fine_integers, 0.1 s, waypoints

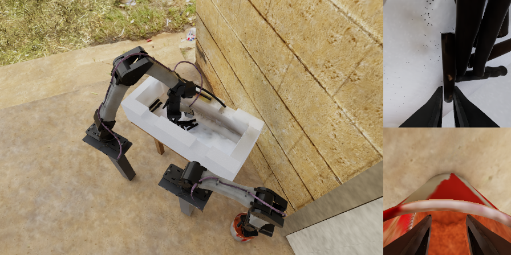R 53 -539 91, 7 -10 -99, -82 -57 0, 44. L 256 23 410, -26 -4 -96, -78 -58 24, 13. Camera -252 -374 1401, 45 26 -85, 50 -87 0
5279,-53891,9121,27304,-14264,1602,4390,25582,2276,40993,26424,-13466,-3234,1255

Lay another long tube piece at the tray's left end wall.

5338,-53918,9146,27313,-14255,1667,4333,25509,2248,40968,26386,-13490,-3295,7
